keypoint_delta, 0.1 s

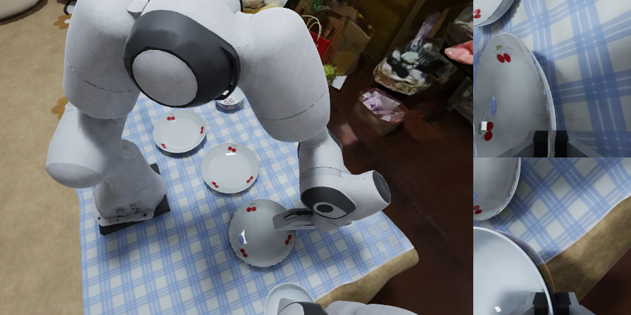R 167 653 -24, -21 97 7, 93 23 -30, 5. L 157 722 197, -49 87 -5, 86 49 17, 5. Camera 774, 0 86 51, 100 0 0

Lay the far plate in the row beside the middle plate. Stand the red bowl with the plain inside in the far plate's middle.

R500502502505501498495499502 L497510493505502490513508491
